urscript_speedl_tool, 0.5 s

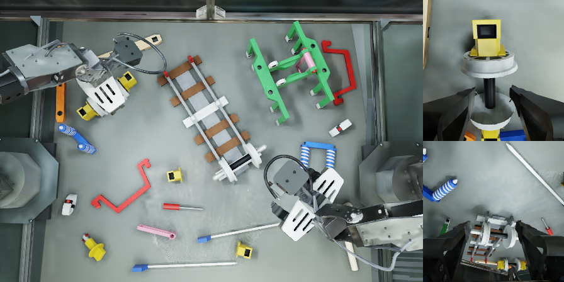R 169 737 -18, -32 91 26, -66 -2 -75, 67. L -243 787 209, -1 100 0, 62 0 -78, 35. Camera 845, 1 99 13, 100 -1 0

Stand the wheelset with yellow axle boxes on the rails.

speedl(in_tool([0.000, 0.000, 0.000, 0.00, 0.00, 0.00]), a=5) # right
rq_move(0) # right
speedl(in_tool([0.002, -0.001, 0.025, 0.00, 0.00, 0.00]), a=5) # left
rq_move(120) # left
